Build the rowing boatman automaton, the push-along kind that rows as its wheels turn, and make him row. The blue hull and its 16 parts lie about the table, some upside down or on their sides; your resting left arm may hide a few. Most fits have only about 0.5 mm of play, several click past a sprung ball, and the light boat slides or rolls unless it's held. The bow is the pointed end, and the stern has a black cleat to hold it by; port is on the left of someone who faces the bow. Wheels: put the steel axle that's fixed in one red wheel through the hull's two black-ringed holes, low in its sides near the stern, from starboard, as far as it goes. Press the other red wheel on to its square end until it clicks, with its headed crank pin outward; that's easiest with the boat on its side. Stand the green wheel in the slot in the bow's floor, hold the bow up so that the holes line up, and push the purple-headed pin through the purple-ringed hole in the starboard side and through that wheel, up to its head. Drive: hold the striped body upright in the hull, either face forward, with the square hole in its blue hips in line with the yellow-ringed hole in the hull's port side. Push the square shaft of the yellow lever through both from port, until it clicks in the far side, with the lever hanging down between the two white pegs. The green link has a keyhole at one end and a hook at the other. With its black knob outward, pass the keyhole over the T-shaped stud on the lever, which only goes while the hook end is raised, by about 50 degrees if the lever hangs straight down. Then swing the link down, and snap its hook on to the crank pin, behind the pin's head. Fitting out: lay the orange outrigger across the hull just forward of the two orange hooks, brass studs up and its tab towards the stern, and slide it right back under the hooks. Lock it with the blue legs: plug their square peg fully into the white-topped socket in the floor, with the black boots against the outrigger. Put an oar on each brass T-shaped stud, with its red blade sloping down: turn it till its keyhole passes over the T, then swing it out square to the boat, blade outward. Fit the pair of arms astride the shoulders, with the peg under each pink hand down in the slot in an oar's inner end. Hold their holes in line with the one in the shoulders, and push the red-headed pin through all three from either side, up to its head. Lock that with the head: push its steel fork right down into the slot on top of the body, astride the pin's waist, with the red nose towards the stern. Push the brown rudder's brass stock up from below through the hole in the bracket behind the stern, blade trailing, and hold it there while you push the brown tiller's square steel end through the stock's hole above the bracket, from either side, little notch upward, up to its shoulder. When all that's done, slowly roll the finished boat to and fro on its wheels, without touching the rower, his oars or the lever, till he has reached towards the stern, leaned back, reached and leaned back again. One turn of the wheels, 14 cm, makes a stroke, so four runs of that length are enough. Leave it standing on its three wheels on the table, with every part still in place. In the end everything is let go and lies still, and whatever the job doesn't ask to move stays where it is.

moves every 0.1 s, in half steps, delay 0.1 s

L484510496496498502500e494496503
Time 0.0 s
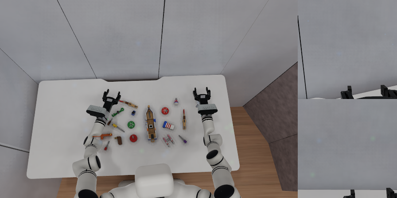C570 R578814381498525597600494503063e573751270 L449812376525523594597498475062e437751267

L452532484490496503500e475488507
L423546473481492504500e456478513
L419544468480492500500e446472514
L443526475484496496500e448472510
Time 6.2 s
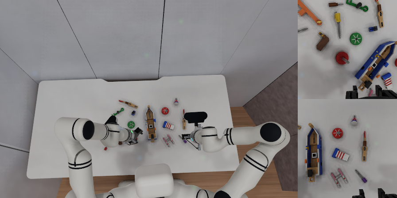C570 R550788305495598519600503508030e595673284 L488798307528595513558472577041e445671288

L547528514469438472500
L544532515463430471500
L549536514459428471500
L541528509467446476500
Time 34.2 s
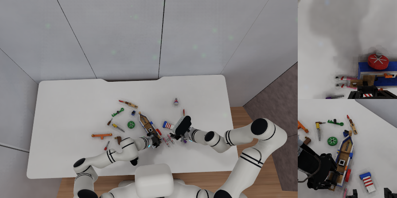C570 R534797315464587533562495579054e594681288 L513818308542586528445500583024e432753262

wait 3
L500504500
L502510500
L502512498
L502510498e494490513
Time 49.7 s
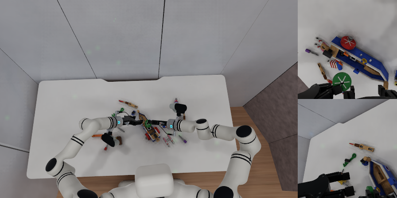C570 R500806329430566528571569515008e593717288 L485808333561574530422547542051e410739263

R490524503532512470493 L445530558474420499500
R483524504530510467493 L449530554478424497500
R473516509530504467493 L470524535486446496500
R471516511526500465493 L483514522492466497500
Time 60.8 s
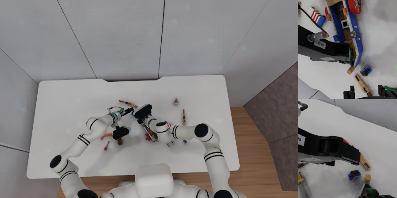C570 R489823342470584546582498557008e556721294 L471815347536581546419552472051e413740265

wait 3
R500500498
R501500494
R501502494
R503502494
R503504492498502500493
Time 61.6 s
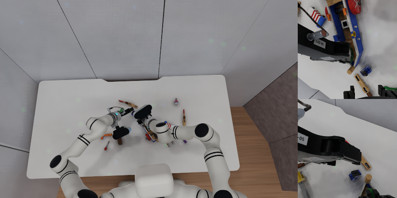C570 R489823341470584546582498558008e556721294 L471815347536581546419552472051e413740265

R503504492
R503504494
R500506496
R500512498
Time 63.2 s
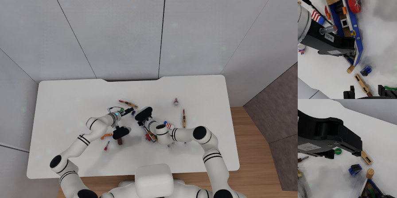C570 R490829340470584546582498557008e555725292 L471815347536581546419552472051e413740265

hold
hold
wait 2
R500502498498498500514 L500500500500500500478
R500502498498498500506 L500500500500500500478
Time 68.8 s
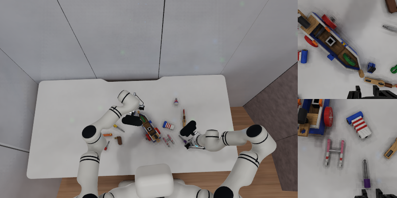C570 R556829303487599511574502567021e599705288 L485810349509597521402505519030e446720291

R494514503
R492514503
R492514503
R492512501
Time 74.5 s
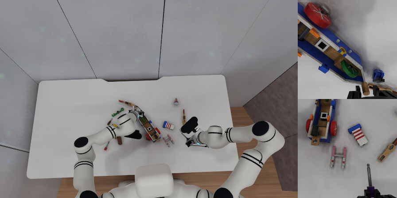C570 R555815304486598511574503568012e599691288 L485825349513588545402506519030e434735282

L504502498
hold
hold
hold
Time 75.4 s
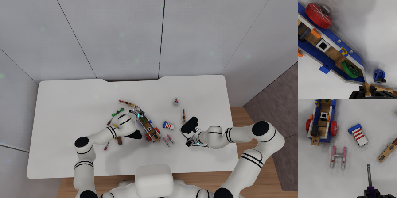C570 R555815304486598511574503568012e599691288 L485825349514589544402506519014e435735282

L500500500500500500490
L500500500500500500490
L500500500500500500490
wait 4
L500494498504500502490
L502488498507500507490
L502486496509500507490
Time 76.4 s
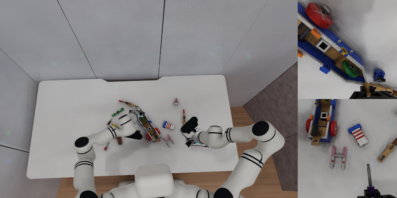C570 R555815304486598511574503568012e599691288 L485824349512588546402504519012e435735282

L504486497509502507490
L502492496
hold
hold
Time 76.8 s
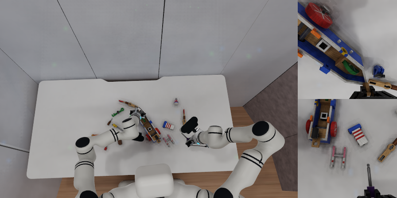C570 R555815304486598511574503568012e599691288 L486822349510586550402500520012e435736282

hold
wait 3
R493502509508496499490
R484506518516490500490
R462514528529476497490
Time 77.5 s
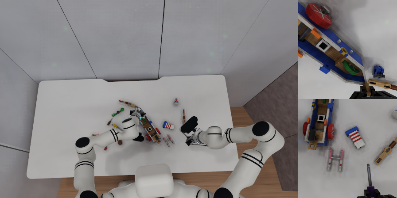C570 R555814306487598516573499569012e599693287 L486822349510586550402500520012e435736282

R453520537541470495490
R438524543545460491490
R434528544546456485490
R421526555546450485490
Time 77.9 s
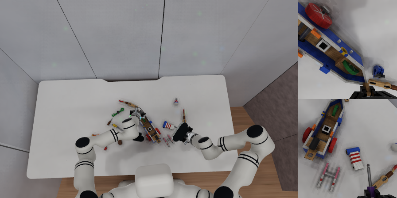C570 R546817318486589543553470579012e598708288 L486822349510586550402500520012e435736282

R417528555542448483490
R418526561534444484490
R416524560528440483490
R419518569524438487490
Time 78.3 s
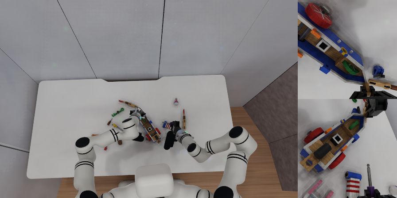C570 R532822331477577560514442580012e588720290 L486822349510586550402500520012e435736282

R420520565517436490490
R430518564513438493490
R437520557510440497490
R455526541506454499490
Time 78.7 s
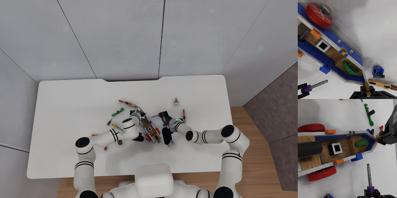C570 R515824346454570554476431568012e582724290 L486822349509586550402499520012e435736282

R484544516500468496490
R493548491496482498490
R497548475492494499490
R490526483496496502490
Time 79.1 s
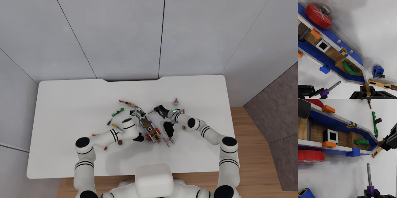C570 R511829353445569546461429559012e582738282 L486822349509586550402499520012e435736282

R493512493
R497510490
R497504494
R498502498
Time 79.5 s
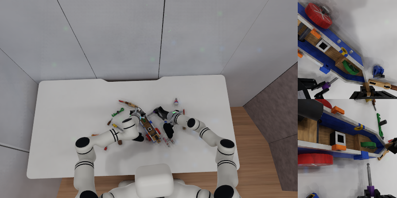C570 R510831352444569545461430559012e580741280 L486822349509586550402499520012e435736282

R498502498
R497502496
R498502496
R498500498
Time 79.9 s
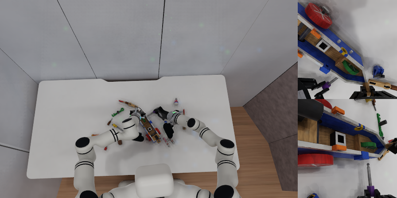C570 R510831351444569545461430559012e579741280 L486822349509586550402499520012e435736282

hold
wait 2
R500500500498498500490
R502500498496496498490
R498500498
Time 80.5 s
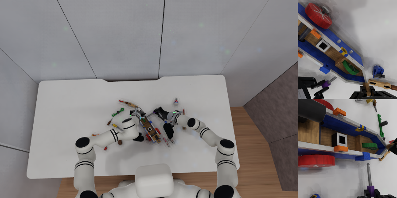C570 R510832351443570544460431560012e579741280 L486822349509586550402499519012e435736282

R494498497
R494498499
R496498500
R498498500
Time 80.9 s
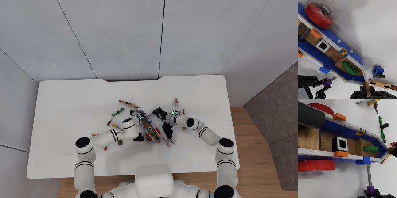C570 R508832350443571543460431560012e579740281 L486822349509586550402499519012e435736282

R496500498
R494498497
R491498495
R491498495
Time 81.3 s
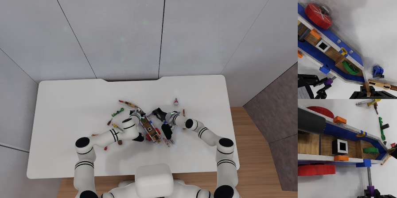C570 R508832349444571543460431561012e579740281 L486822349509586550402499519012e435736282

R487498492
R485498490
R487498494
R492498497
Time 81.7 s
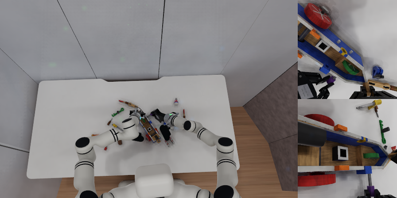C570 R505832348444571543460431560012e579739282 L486822348509586550402499519012e435736282

R494498497
R494498497
R496498500
R496498500
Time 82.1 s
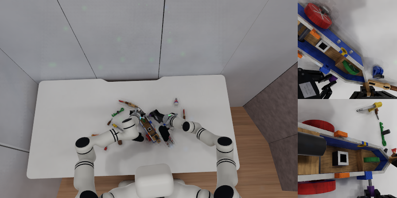C570 R504832347443571543460431561012e578739282 L486822348509586550402499519012e435736282

R494498497
R494498497
R494498499
R494498497
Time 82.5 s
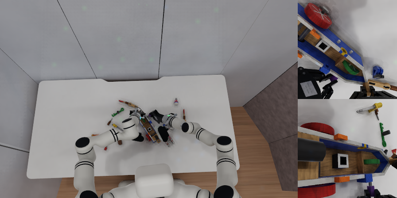C570 R503832346444571543460431560012e578738283 L486822349509586550402499519012e435736282

R493498495
R487498492
R483500490
R481498488
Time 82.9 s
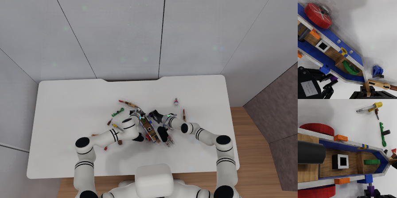C570 R503832346445571544460431560012e578737284 L486822349509586550402499519012e435736282

R481498488
R500500500500500500490
R500500500
hold
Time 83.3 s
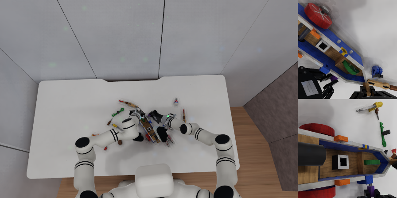C570 R502832346445571545460431560012e577737284 L486822349509586550402499519012e435736282

hold
hold
hold
hold
hold
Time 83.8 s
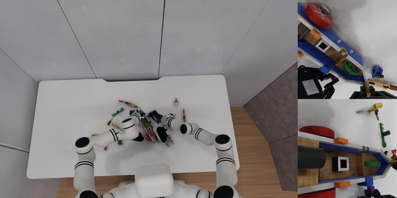C570 R502832346445571544460431560012e577737284 L486822349509586550402499519012e435736282

R504500502
R505500505
R506500503
R504500502
R504500502
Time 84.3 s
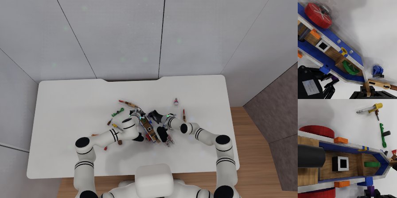C570 R502832346444571544460431560012e577738284 L486822349509586550402499519012e435736282

R504500502
R504500502
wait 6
R500500498498498502490
R498500496496496503490
R497502494
R493502493
R491500493
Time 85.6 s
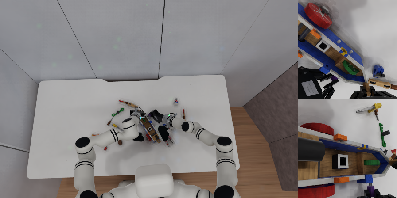C570 R503832346443571542460431561012e578739282 L486822349509586550402499520012e435736282

R489500493
R485498490
R483498490
R485498490
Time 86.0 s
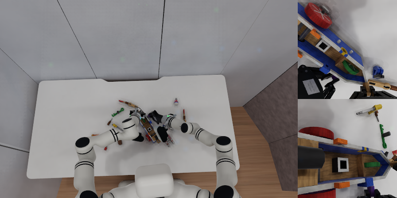C570 R502832345443571542461432561012e577739283 L486822348509586550402499519012e435736282

R489498493
R489498493
R489498495
R489498495
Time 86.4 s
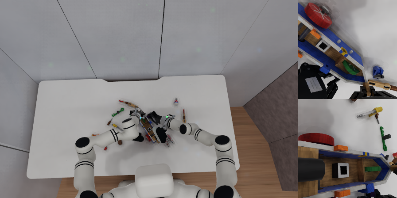C570 R500832344443571542460431561012e577738284 L486822348509586550402499519012e435736282

R489498493
R487498490
R491498493
R493498495
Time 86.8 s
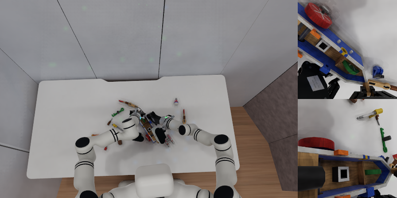C570 R499832344443571543460431561012e576737284 L486822348509586550402499519012e435736282

R493498495
R495498495
R495498495
R495498495
R495500495
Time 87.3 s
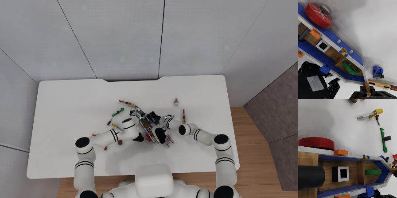C570 R499832344443571542460431561012e576737284 L486822348509586550402499519012e435736282

R500500500
hold
hold
hold
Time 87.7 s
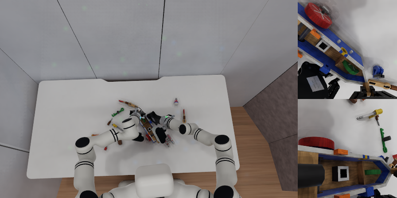C570 R499832344443571542460432561012e576738284 L486822349509586550402499519012e435736282

hold
hold
R498500500500500500514 L500500500500500500514
R498500500500500500512 L500500500500500500509
R500500500500500500509 L500500500500500500506
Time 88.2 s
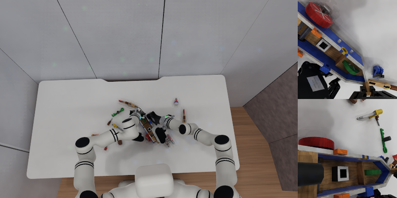C570 R499832344443571542460432561018e576738284 L486822349509586550402499519017e435736282

R504500502
R504500502
R504500502
R504500502
R506496501 L498496498
R508494497 L498492496
R515484496 L497482492
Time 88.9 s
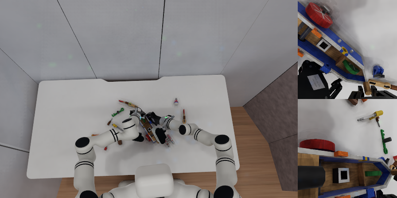C570 R499832343443571541460432561023e578736285 L486821348510586550402499520020e434736282

R519476492 L495474487
R538466488493510505500e540452519 L492470485498496500500
R552462484484518512500e562458503 L490470483
R585466476465534524500 L470478478491478493500
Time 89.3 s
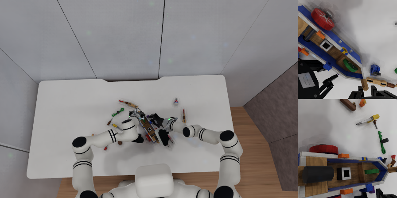C570 R504827339442571540465433566023e584730286 L485817345509586549402499519020e432734282

R611478461448546532500 L449484476481460488500
R633506447440552531500 L421492472474438485500
R634518444436552531500 L405498470470422484500
R625530445438550529500 L397502468471416488500
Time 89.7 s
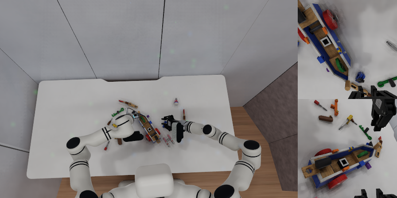C570 R526822330436570532509465593023e603730274 L471814339501594535404510475020e428733281

R619538450441550525500e532528433 L397502468473414493500
R583536460456536517500e513526455 L405502468476418497500
R553534464473520509500 L407500471478420499500
R517514480487508507500 L436498480486444500500
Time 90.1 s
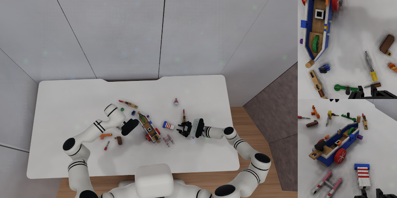C570 R544828324436571528535495594023e609733265 L453814333490598517432505427020e426732281

R504504497496504503500 L457498489492466503500
L485500494496484502500
hold
hold
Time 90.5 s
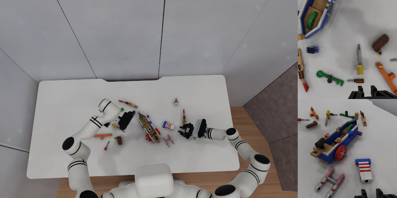C570 R545829322435571527538500593023e608734264 L446814331485599508450500413020e426731282

hold
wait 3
R492500503500500500520
R483498506500500500520
R464498514500498500512
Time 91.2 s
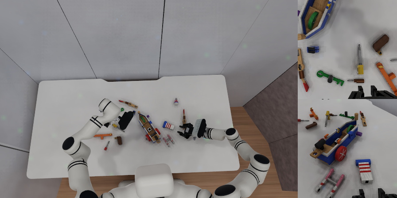C570 R544829323435571527538500592035e608735264 L446814331486599508450500413020e426731282

R447498520
R447500522
R456506517
R470514513
